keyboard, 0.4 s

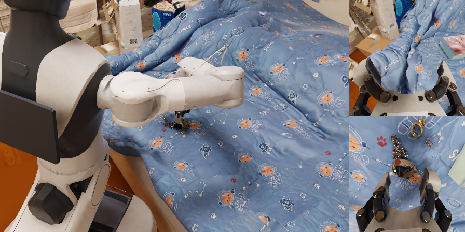R 22 983 1070, -14 99 5, 34 0 94, 66. L -379 826 1298, 52 25 82, 85 -3 -53, 126. Camera 1041, 0 67 74, 100 0 0

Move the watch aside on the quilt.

R> f1
